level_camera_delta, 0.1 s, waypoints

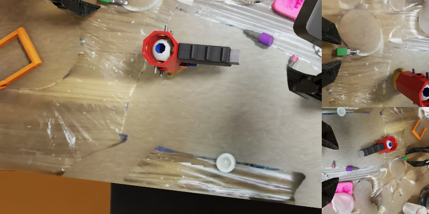R 4 726 137, -52 82 25, 43 0 90, 55. L -340 878 279, 37 92 -11, -29 0 -96, 33. Camera 901, -25 96 9, 97 25 0

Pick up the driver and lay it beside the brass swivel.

R499500499500500501501 L504506500500500500499
